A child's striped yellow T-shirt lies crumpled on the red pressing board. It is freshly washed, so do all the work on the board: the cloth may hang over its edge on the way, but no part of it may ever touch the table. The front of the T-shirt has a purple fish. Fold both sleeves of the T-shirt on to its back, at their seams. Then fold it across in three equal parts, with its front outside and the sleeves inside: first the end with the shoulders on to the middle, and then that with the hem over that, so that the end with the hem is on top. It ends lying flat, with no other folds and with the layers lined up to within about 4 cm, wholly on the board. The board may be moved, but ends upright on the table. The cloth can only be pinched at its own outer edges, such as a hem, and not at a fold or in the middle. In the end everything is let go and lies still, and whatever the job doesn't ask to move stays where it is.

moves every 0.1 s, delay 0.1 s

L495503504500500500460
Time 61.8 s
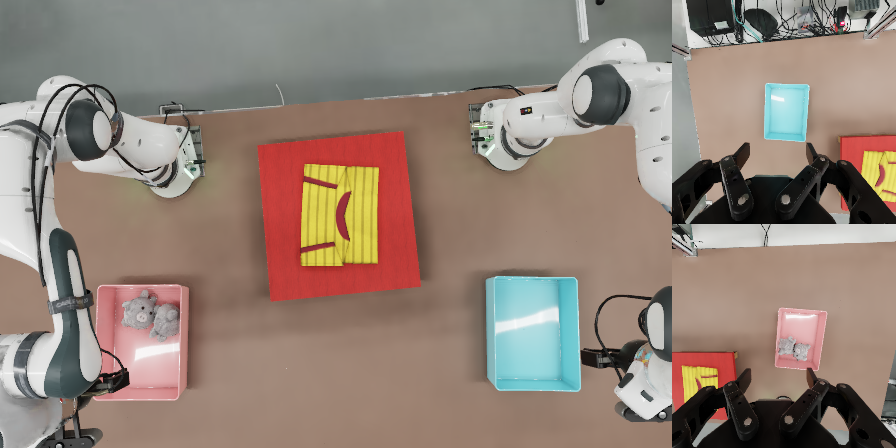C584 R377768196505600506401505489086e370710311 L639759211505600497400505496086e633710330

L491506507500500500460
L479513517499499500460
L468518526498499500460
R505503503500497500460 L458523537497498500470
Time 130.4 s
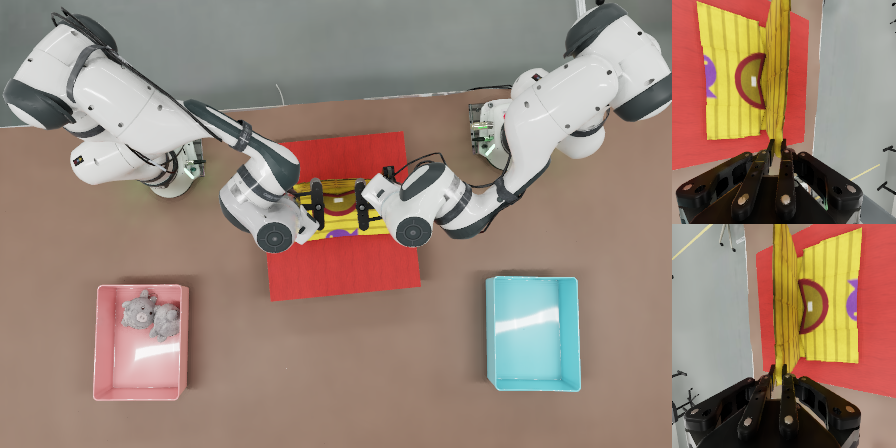C584 R467820304498588547507547412012e378710335 L531820308493588547489452587011e623710342

R520544447525498500490 L488544449523500504490
R518551454523498499490 L488549455521500505490
R517554460522498499490 L488552461519500505490
R516548470518498498490 L487545471516499505490
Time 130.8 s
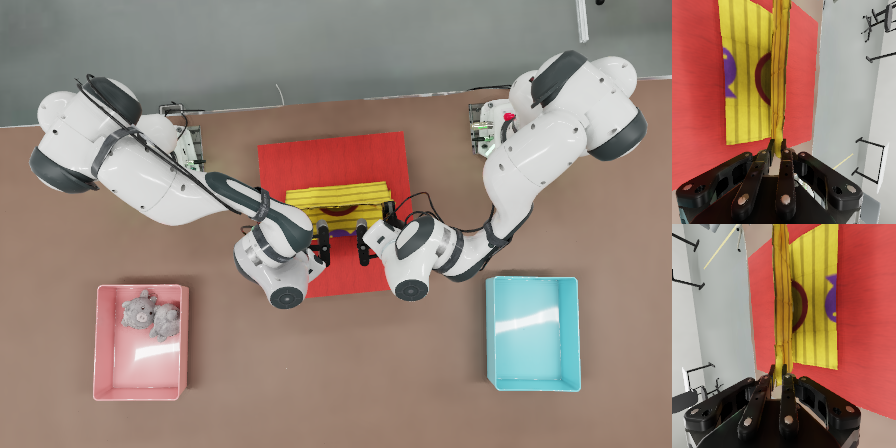C584 R469831289495578562505562422012e389713308 L532831294493578562490438578011e611715324

R514540478515499497490 L488536480513499505490
R512526486511499497525 L488521488509499505525
R509515492507499497525 L489510494507499505525
R507507495505499497525 L490502498505499505525
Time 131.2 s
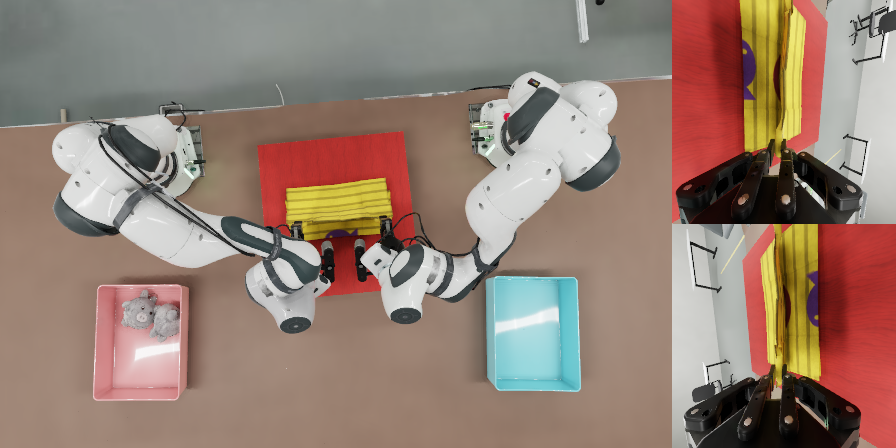C584 R472840284494571570504570429016e395720291 L532841288494572569490431572016e604722313

R505504496504499497515 L491499499504499506516
R504501495499499496500 L493496497500498505500
R503499493495499496500 L494493496495498504500
R503494492491499496500 L495488494492498503500
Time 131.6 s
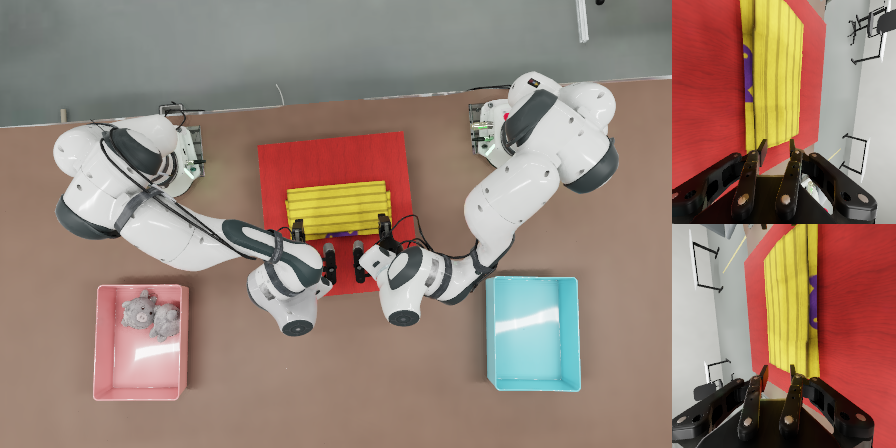C584 R473839283494571570505571429036e395720291 L531840287493572569491431572036e604723312

R503490491488499496500 L497485493488499502500
R502494494490500497500 L500491497490499501500
R499501497493501498500 L502498500493499501500
R498509499497501498500 L503506502496499501500
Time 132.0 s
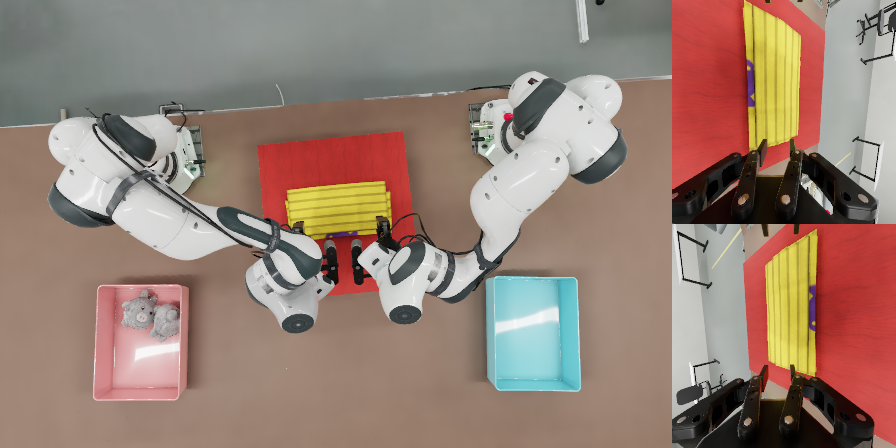C584 R474833280495577563508564423036e393717296 L529834284492578562491437577036e606720316

R499514499 L504511501
R500516498 L503513500
R501515498 L502512500
R501513498 L502509500
